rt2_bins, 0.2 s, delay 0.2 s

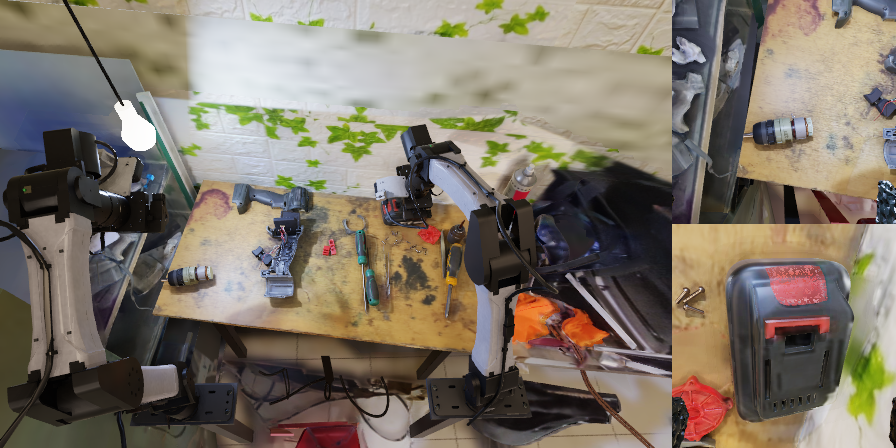R 463 -203 95, 27 2 -96, 96 8 27, 94. L 271 352 315, 45 0 -90, 1 -100 1, 94. Camera -140 7 938, 53 -2 -84, -2 -100 1

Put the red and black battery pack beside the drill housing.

0 129 129 117 128 127 128 0 128 128 128 128 128 128 0
